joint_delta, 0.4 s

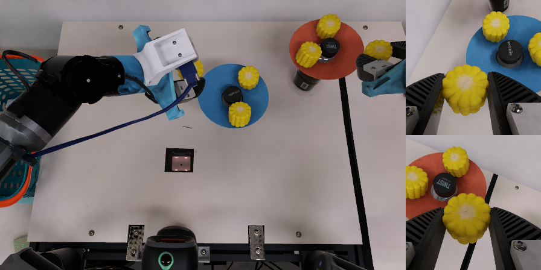R joints -24 80 -69 32 48 -60, 397 -348 374, 70 13 -70, 34 -92 17, 42. L joints -30 95 -78 -30 39 61, 381 -2 348, 43 -58 -69, -89 -38 -24, 42. Camera 110 -29 841, 27 1 -96, 1 -100 -1

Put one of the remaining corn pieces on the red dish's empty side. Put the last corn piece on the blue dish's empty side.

R477609395551601398458 L529576439357609660458
